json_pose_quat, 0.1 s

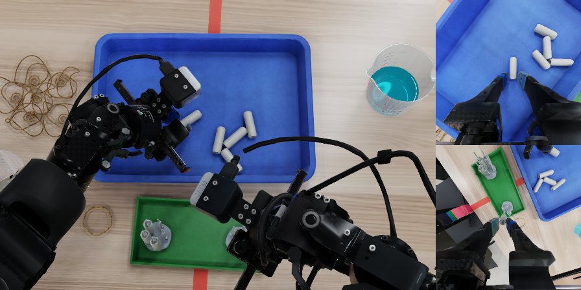R 199 -65 123, 13 27 -95, 90 -43 1, 13. L 381 40 17, 37 -43 -83, -76 -65 0, 19. Camera 53 -39 900, 32 2 -95, 7 -100 0
{"right": {"position": [0.199, -0.065, 0.123], "rotation": [0.079, -0.834, -0.530, -0.130], "gripper": 0.013}, "left": {"position": [0.381, 0.040, 0.017], "rotation": [0.124, 0.869, -0.397, 0.268], "gripper": 0.019}}

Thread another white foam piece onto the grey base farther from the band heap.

{"right": {"position": [0.199, -0.064, 0.119], "rotation": [0.082, -0.832, -0.533, -0.130], "gripper": 0.008}, "left": {"rotation": [0.125, 0.869, -0.397, 0.268]}}
